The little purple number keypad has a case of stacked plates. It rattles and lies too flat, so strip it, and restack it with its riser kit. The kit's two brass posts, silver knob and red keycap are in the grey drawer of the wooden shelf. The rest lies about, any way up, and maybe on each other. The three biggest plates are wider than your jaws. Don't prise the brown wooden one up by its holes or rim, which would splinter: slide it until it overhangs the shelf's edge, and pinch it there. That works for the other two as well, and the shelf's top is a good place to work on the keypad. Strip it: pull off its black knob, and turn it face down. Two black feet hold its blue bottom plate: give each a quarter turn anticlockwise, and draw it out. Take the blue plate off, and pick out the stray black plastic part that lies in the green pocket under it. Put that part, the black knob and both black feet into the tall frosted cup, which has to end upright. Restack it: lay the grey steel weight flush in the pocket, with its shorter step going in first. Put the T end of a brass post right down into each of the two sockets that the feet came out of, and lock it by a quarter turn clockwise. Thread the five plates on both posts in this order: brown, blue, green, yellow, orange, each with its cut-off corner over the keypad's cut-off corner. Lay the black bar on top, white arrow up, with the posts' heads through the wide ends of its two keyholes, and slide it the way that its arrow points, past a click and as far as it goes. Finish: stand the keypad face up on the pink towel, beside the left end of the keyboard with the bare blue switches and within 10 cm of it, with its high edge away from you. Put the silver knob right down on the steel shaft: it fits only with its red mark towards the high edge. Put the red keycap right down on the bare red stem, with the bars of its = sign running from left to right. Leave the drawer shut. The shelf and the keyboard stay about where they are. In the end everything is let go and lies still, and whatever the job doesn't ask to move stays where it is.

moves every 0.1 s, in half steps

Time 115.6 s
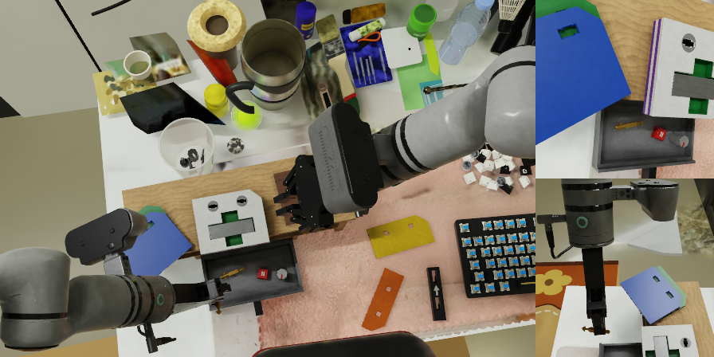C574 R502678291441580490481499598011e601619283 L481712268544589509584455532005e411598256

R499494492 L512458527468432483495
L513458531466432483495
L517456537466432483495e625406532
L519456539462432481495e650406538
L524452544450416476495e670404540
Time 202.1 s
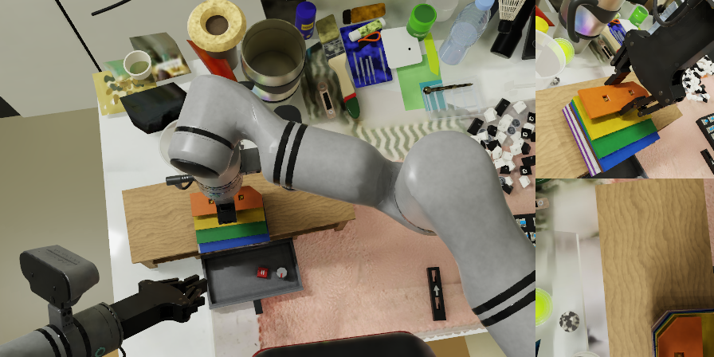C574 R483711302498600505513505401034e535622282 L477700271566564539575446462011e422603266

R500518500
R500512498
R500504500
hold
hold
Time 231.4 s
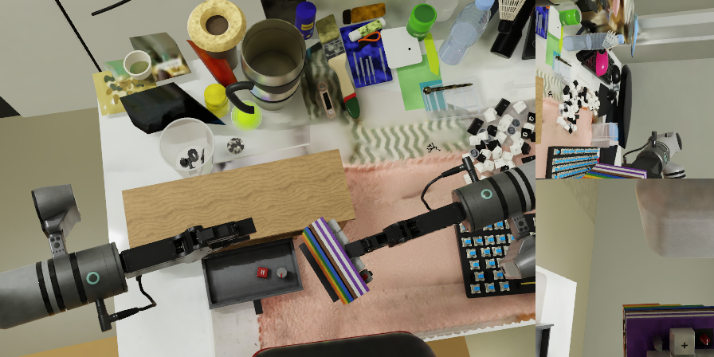C574 R526688278409523466481403485053e608661255 L493668283593522531521402504032e426600268

R555540487536458455490e507452558 L488520503498498506500
R551540490539458459490 L490520501498498506500
R550538494543458462490 L490518501498498506500
R548540496545458464490 L490518503498498506500
R544540500548460468490 L490518503498498506500
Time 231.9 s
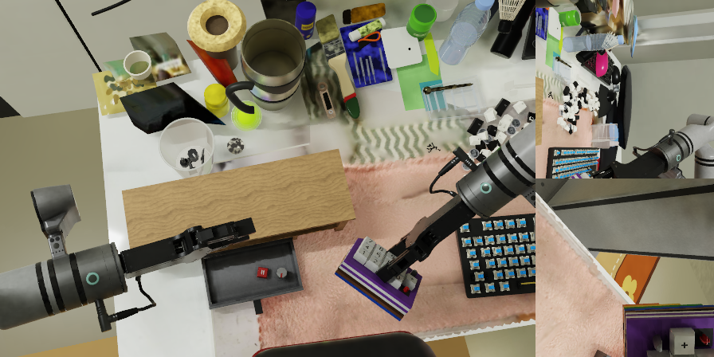C574 R539700276439564454462425446053e609650266 L493668283593522531521402504032e426600268

R543540505550460470490 L490518501498498506500
R541540509552460474490 L490520501498498506500
R537540513553460480490 L490520503498498506500
R533542515553460484490e514508479 L490518503497498506500
R533544515555460485490e519514464 L490518503497498506500
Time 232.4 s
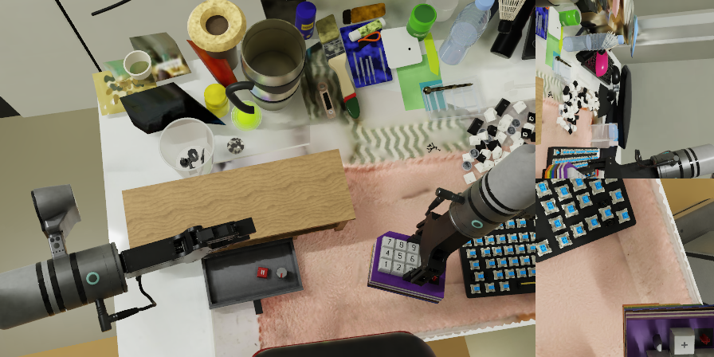C574 R551713280473595481481476405053e613647263 L493668283593521531521402504032e426600268

R528544520555460491490 L490520501498498506500
R528542522556460495490 L488520501498498506500
R526542528556464499490 L488520503498498506500
R522542528552464504490 L490518503498498506500
R516542525541474507490 L490520503498498506500
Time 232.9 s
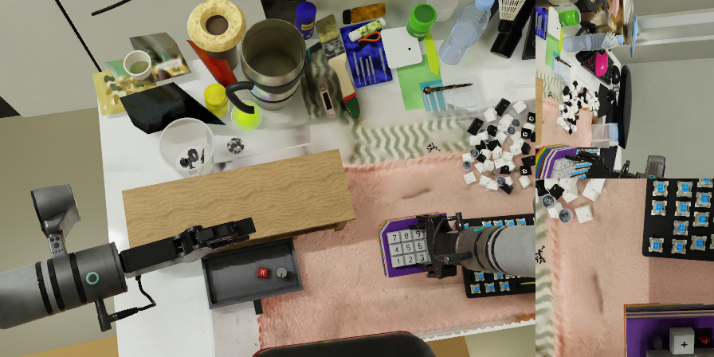C574 R557725287475595521518525405053e621652244 L493668283593521531521402504032e426600268

R514542521531484506490 L490520501498498506500
R505540512514492505490 L490518501498498506500
R498538502e499506484 L490518503498498506500
R496520500 L490520503498498506500
R496502502 L490520501497498506500
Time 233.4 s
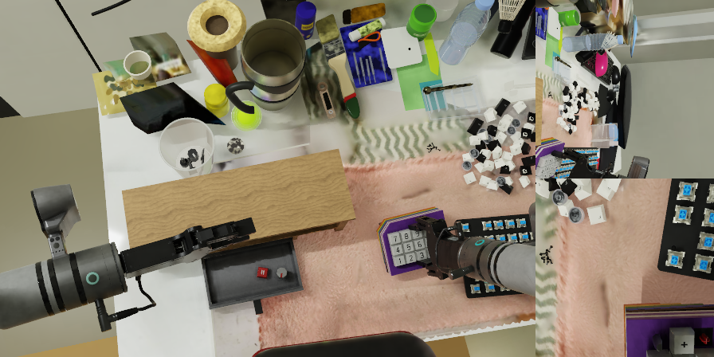C574 R558734289472592528523535409053e622653233 L493668283593521531521402504032e426600268

R496496504 L490518501497498506500
R496496502 L490518503498498506500
R496496502 L490520503498498506500
R496496502 L488520501498498506500
R496496502 L488520501498498506500
R496496502 L490520503498498506500
R496496500 L490518503498498506500
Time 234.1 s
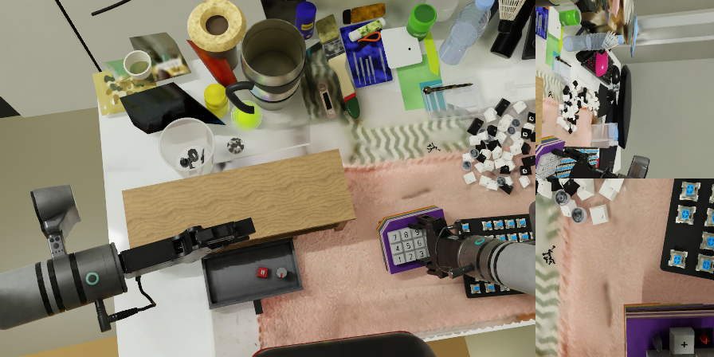C574 R558733289471592528523535409053e622653233 L493668283593521531521402504032e426600268

R498498500 L490518503498498506500
L490520503498498506500
L490520503498498506500
L490518503498498506500
R498510500 L490518503498498506500
R498520498 L490520503498498506500
R498518496 L490520501498498506500
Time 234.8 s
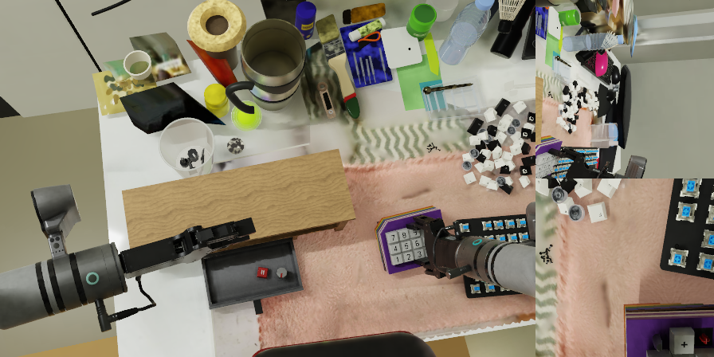C574 R558735289471592528522535409053e621654232 L493668283593521531521402504032e426600268

R498514498 L490518503498498506500
R498508498 L490518503498498506500
R500504498 L490520503498498506500
L490520501498498506500
R500502496 L490518503498498506500
R500502496 L490518503498498506500
R500502496 L490518503498498506500
R500502496 L490520501498498506500
L490520501498498506500
L490518503497498506500
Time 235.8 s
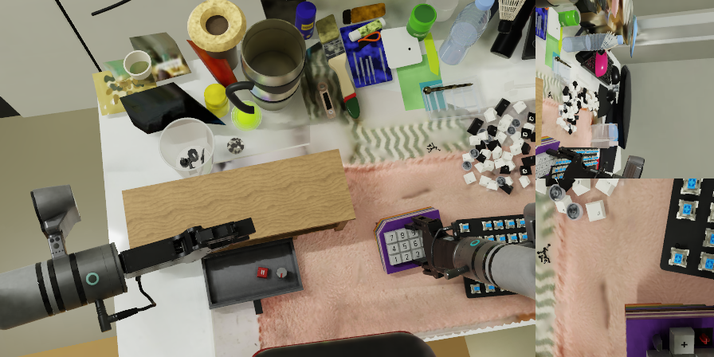C574 R557736290471591529522536409053e621655232 L493668283593521531521402503032e426601268

L490518503497498506500
L490520503498498506500
L488520501498498506500
L488520501498498506500
L490518503499498508500
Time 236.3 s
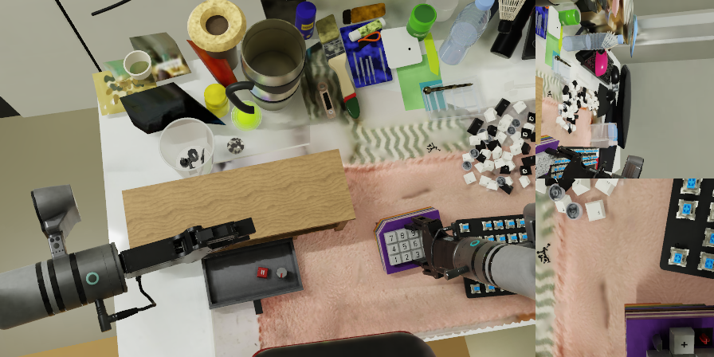C574 R557736290471591529522536409053e621655232 L493668283593521531521402504032e426600268

L490520503499498508500
L488520503498498506500
L488520503498498506500
L490520503498498506500
L490518501498498506500
L490518501498498506500
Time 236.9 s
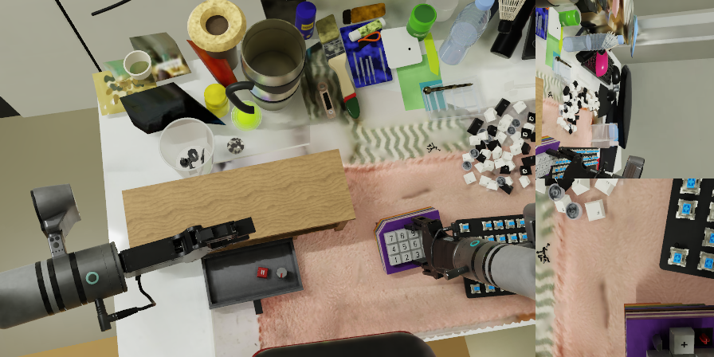C574 R557736289471591529522536409053e621655232 L493668283593521531521402504032e427599267

R500500500500500498514 L468524503497494518500
R500500500500500498512 L446530504496490530500
R506484496500500498510 L416536509496486548500
R514464495 L395540511495484561500
R514452503502498496500 L381536514497482566500
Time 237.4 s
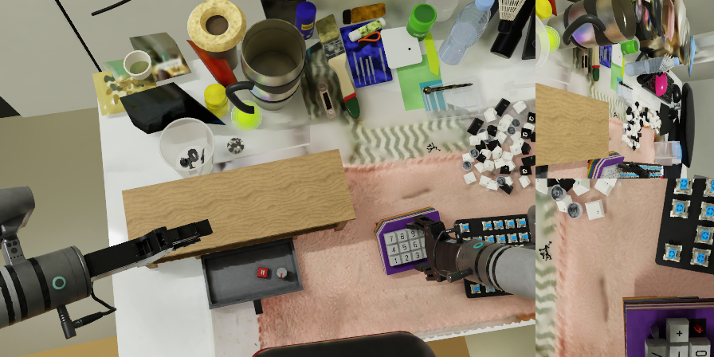C574 R558732288472592528522534409063e621653235 L476674284576552538552416511032e432583261

R511448507499496492500 L377534512496484571500e551398434
R471442516497488482500 L374534510494484571500e567412436
R440438521496480474500e441494679 L371530513494486571500
R401446514496474476500e392496696 L368530511490486571500
R392462501496476474500 L368530509490488571500
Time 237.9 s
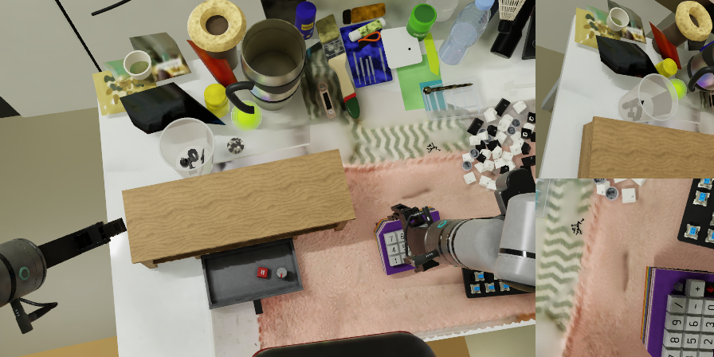C574 R549720289485597520535525409063e612651262 L450681285534585540586454523032e450567251

R380478486494476478500 L370528507488488569500e596502500
R378488476493478483500 L372526505487486567500e589518507
R381500466493482485500 L396518505490490553500
R382508462493482487500e346482533 L418512499491492541500
R386514455493484489500e357476514 L448504500496494524500
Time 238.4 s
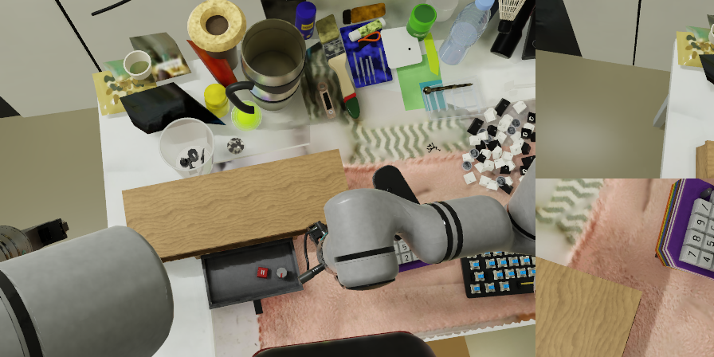C574 R518720281501599511552509415063e567650283 L426688286488594531595502532032e471571253

R388516457495486488500 L470498500499496510500
R398520456493488491500 L478496502500496506500
R406522456493490493500 L478496502500496506500
R429518466496494494500e420470480 L478496502500496506500
R448514472498494498500e443466487 L478496502500496506500
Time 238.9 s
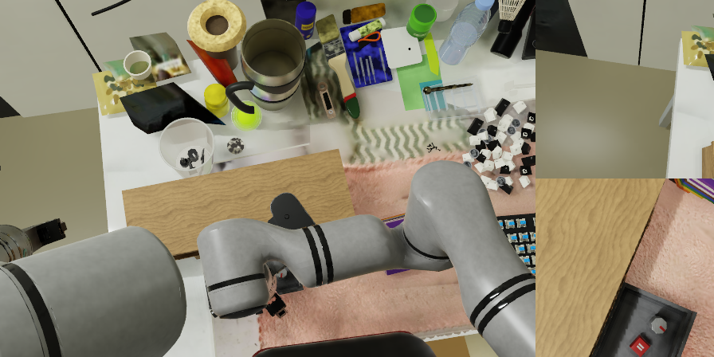C574 R497725271508600506559500419063e541646279 L425688286487594531595503532032e472572253

R473504492 L478496502500496506500
R490500497 L478496502500498506500
L478496502500498506500
L478496502500496506500
R498498504 L478496502500496506500
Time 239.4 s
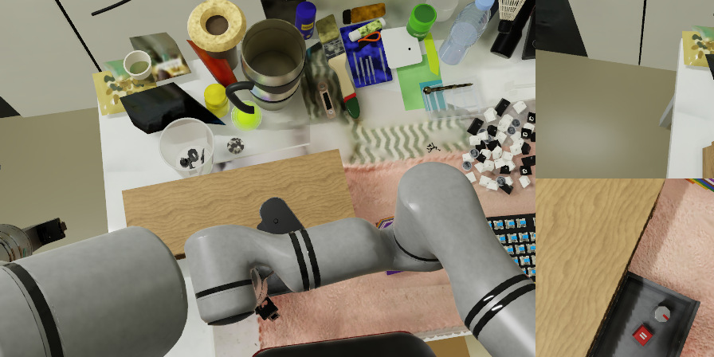C574 R494726270508600506560500420063e538644278 L425688286486594531595503532032e472572253

R498498504 L478496502500496506500
L480496502500496506500
L480496502e492496499
L478496502e490496499
L478494502
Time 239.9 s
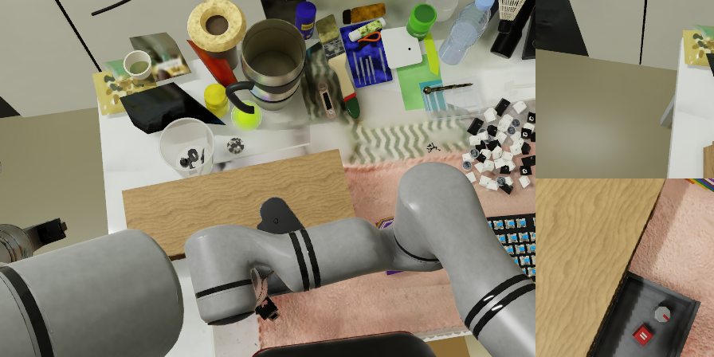C574 R494726270508600506560500420063e538644279 L425688286486594530595504532032e471571253

L478496502
L478496502
L478496502
R509512509500500500461 L478496502
R519526516500502500461 L478496502
R536542527500502498473 L484496499
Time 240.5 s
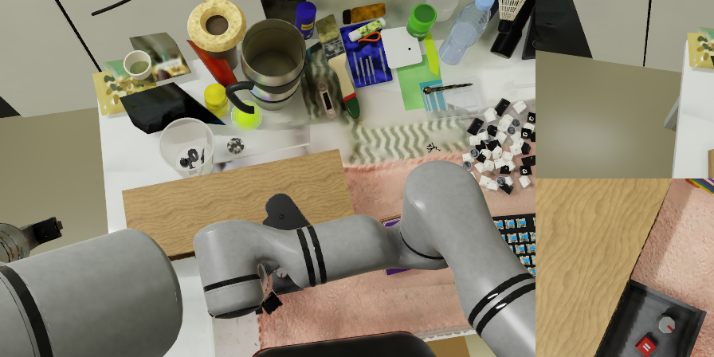C574 R496728272508599506560500420033e540645279 L424687286484594531594505533032e471571253

R545552534500502500491e544504518 L490498499
R539550529e536500517 L496500500
R526544522
R511536511
R506532503 L496500498
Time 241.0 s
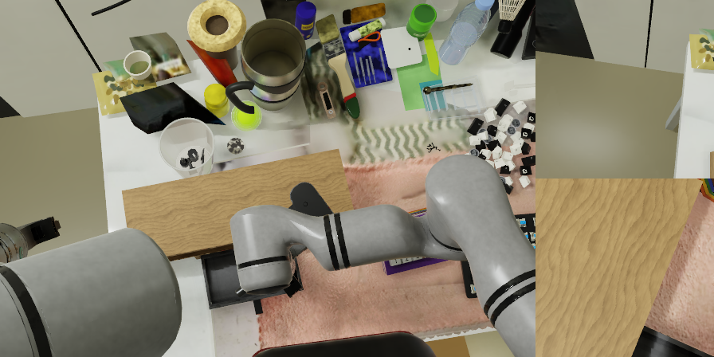C574 R504740279508599507559501419025e548647281 L423687286484594531594505533032e471571253

R500518498 L496500498
R500506496e496494502
Re496492502
hold
hold
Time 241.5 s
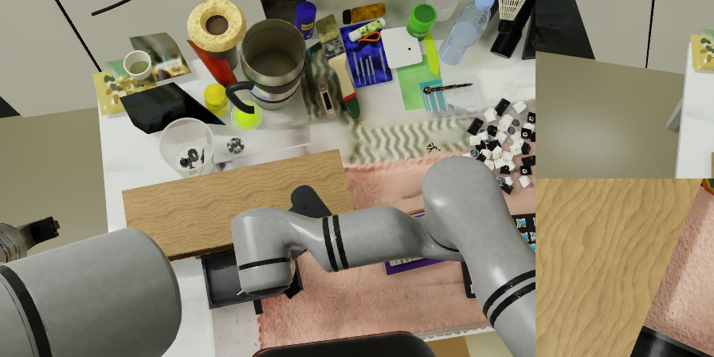C574 R504742278508599506559500419025e547647281 L423687286483594531594506533032e471571253

hold
R500502500500500500475
R500502500500500500475
R500500500500500500486
R502500500500500500486
R502500500500500500486
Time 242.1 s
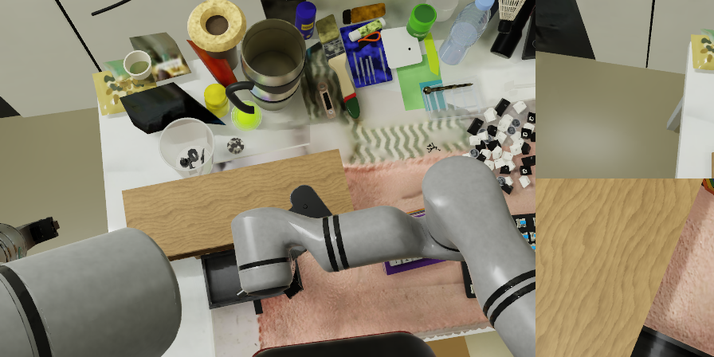C574 R504742279508599506559501420015e548647281 L423687286483594531594506533032e471571253

R500500500
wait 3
R502486500
R502468500
R504454502500504500490
R508448503500510502490
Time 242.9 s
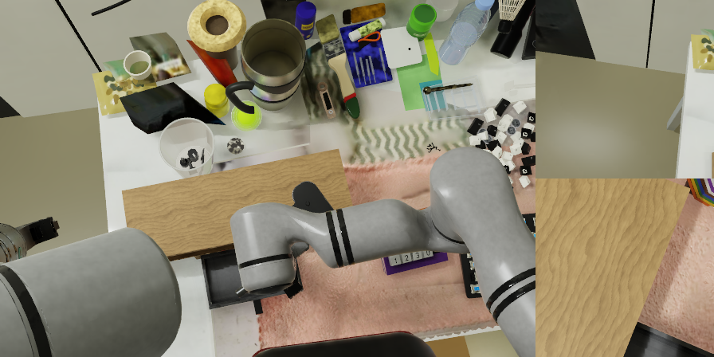C574 R504735278507600506557501418015e550644283 L423687286483594531594506534032e471571253

R517440509501526508490
R523436512501538512490e550464528
R538430523501552514490e573466528
R545424532503564518490
R559430537501570518490
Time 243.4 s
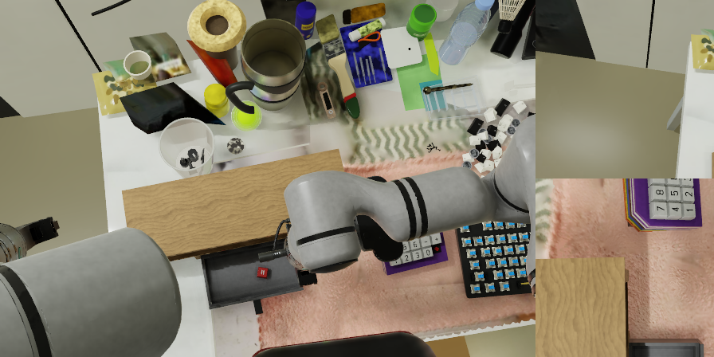C574 R511717282496600506514507401015e565637289 L423687286483594531594506534032e471571253

R563436537499572518490
R572444540499574516490
R575450538499574516490
R581460535499576516490
R585468533497574516490
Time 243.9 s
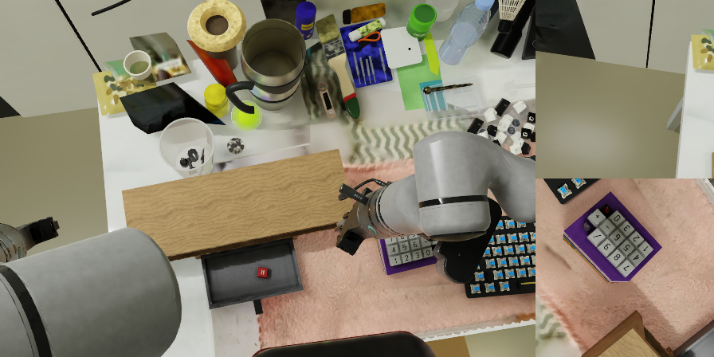C574 R526704291485598511452503412015e589634287 L423687286483594531594506534032e471571253

R589478529497574514490
R592484527497576514490
R592494521495574514490
R594502518495574514490
R591512513493576515490
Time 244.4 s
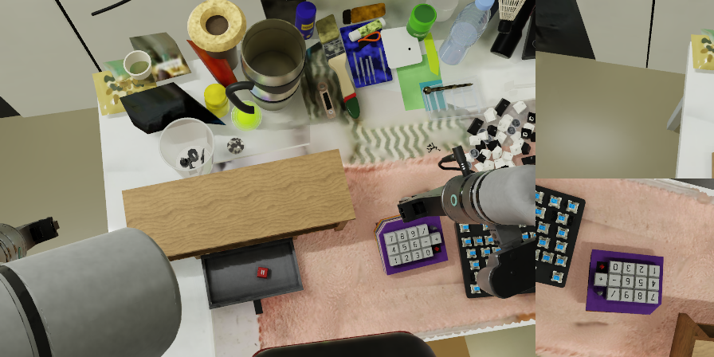C574 R550700298481596520405488470015e614635269 L423687286483594531594506534032e471571253

R593518510493576515490e569500412
R587530505493574515490e557504411
R584540501493574513490
R568548498493562511490
R554550498495552508490
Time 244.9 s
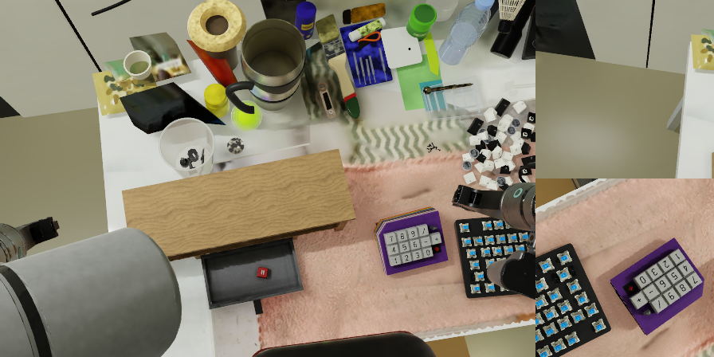C574 R570709300485595526408477532015e625638250 L423687286483594531594506534032e471571253

R532546499497540506490
R520540500496528504490
R506522502498514504490
R502508498
hold
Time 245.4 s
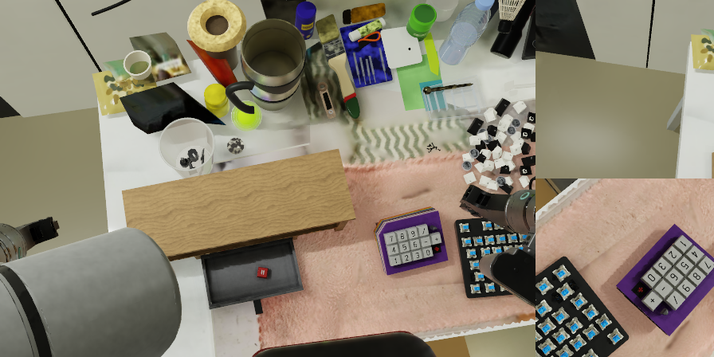C574 R574715300487595527416475548015e625644244 L423687286483594531594506534032e471571253

hold
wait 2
R489512491
R478526480
R467538469498498500490
R465544465
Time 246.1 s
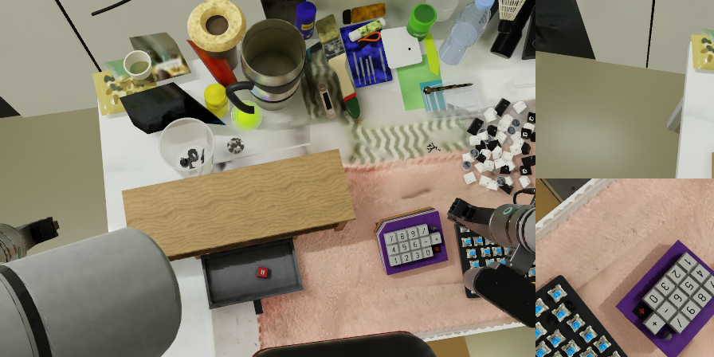C574 R570720296487595527416475548015e623647243 L423687286483594531594506534032e471571253

R470542476
R479538488498498502490
R490528499
R496520502
R498514504
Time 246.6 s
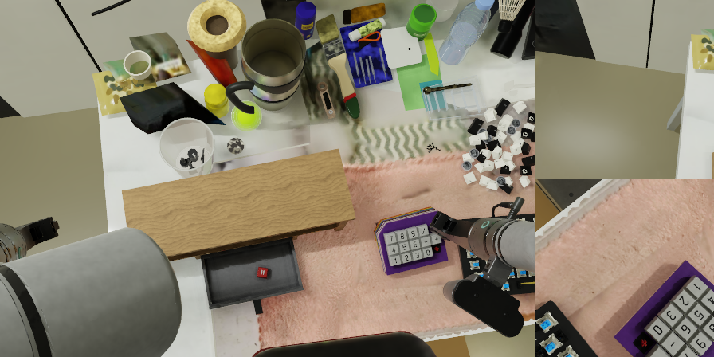C574 R566729293486596526416475547015e620654241 L423687286483594531594506534032e471571253

R498512504
R498510504
R500510504
R500506502
hold
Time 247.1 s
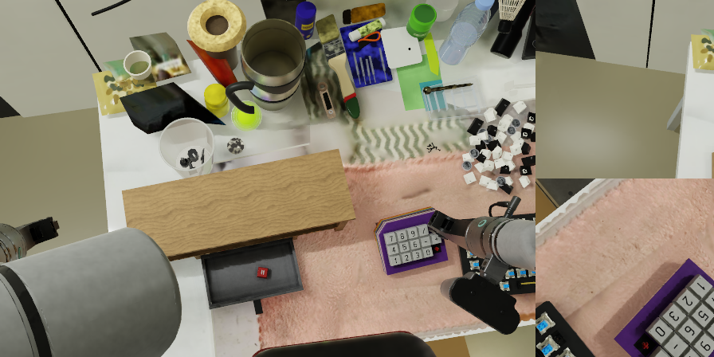C574 R566731294486596526416475547015e619655241 L423687286483594531594506534032e471571253

hold
hold
R498504502
R498508502
R498510502
R500510504
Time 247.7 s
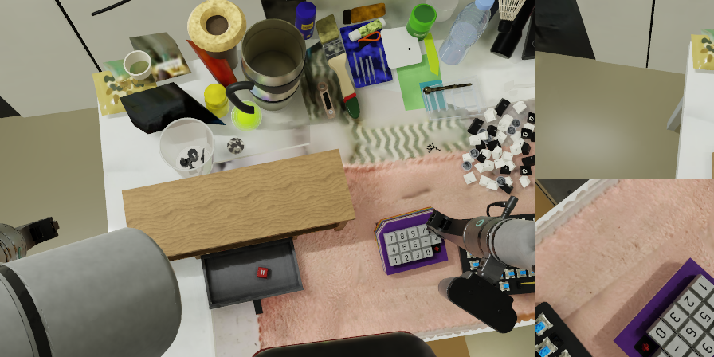C574 R565732295486596526416475547015e619656241 L423687286483594531594506534032e471571253

R500506502
hold
hold
hold
R500500500500500500514
R500500500500500500511
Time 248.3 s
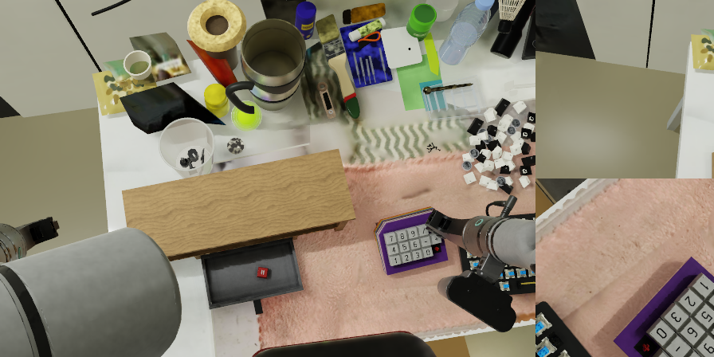C574 R565733295486596526416475547016e619656241 L423687286483594531594506534032e471571253

R500500500500500500509
hold
hold
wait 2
R502486496
R505470492
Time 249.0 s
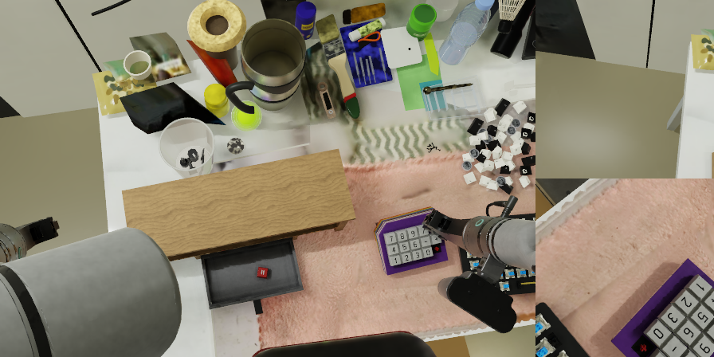C574 R565731294485595526416474547025e618656242 L423687286483594531594506534032e471571253

R499462488498506500500
R491462485494512502500
R456460482491524507500
R434460477487538509500
R404464474483544513500
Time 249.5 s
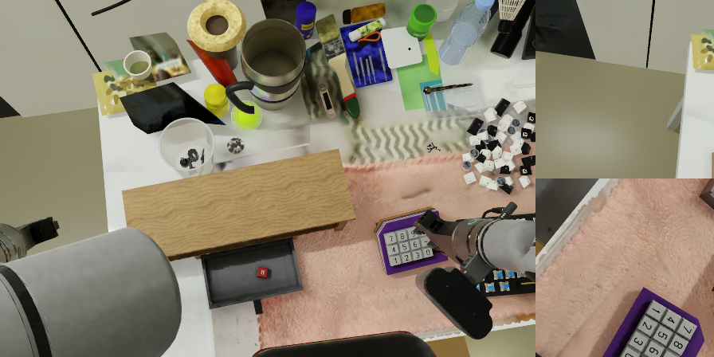C574 R556721289486597521433475570025e612658251 L423687286483594531594506534032e471571253

R395470470479552516500e409536584
R387482467479554516500e398532573
R389496467479554512500
R387510467479554512500
R387520467479554510500
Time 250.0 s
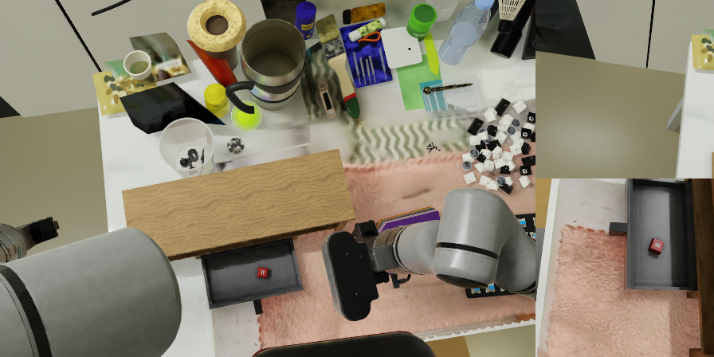C574 R529720282483598510483487598025e587667265 L423687286483594531594506534032e471571253

R399532468479548508500e423512514
R407538470481544508500e443502513
R436536481486532503500
R453530486492522503500
R477516492496512502500e492498505
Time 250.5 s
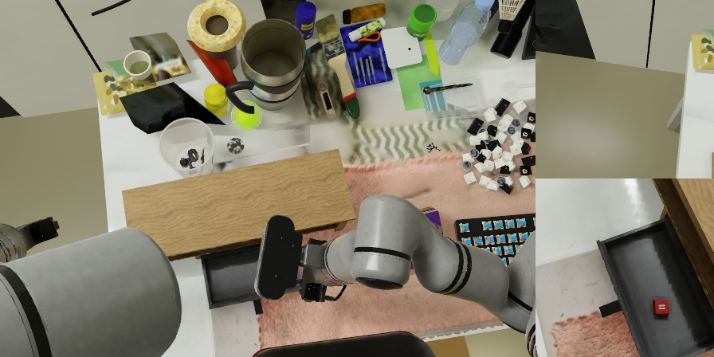C574 R511728276481598503515500599025e573670265 L423687286483594531594506534032e471571253

R492504497e505492512
R502500504
hold
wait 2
R486510503
R470522506
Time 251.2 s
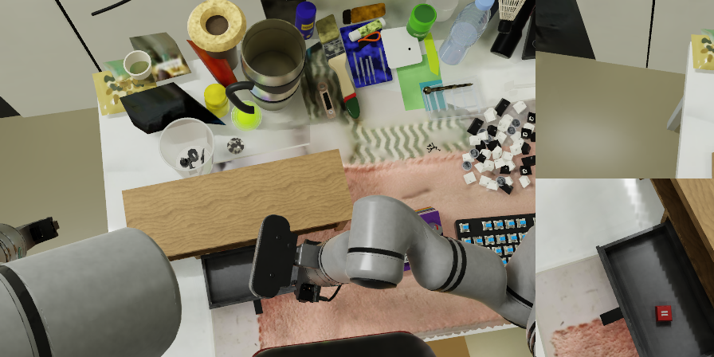C574 R509730277481598503516500599025e572669267 L423687286483594531594506534032e471571253

R449536508e470486521
R437544511500498500500e460480525
R447542510
R458538505
R476534500e487488513
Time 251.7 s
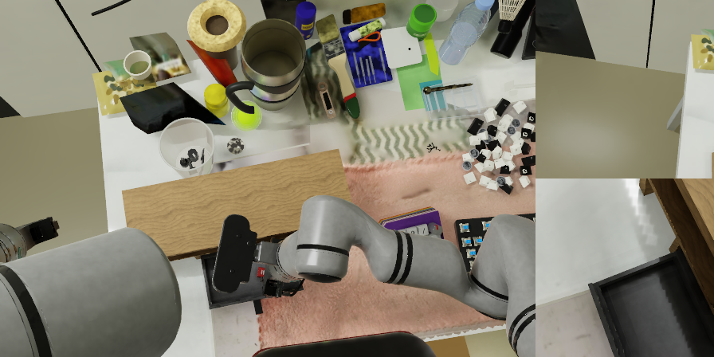C574 R497741279481598503516500599025e565667269 L423687286483594531594506534032e471571253

R488528499e497484518
R498514504
R500504504
hold
hold
hold
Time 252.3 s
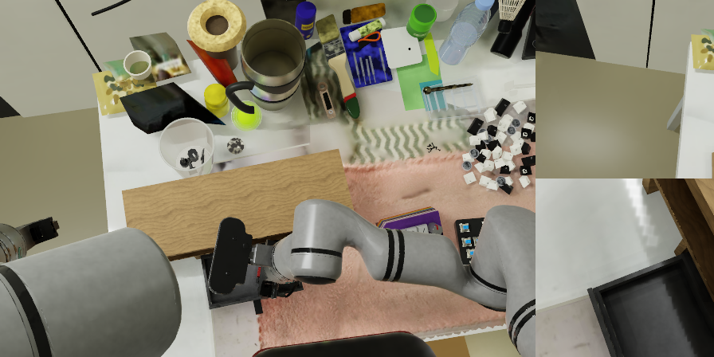C574 R496744279481598503515500599025e564666271 L423687286483594531594506534032e471571253

R500500500500500500475
R500500500500500500475
R500500500500500500485
R500500500500500500485
R500500500500500500485
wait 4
R500482500 L516510505500502496467
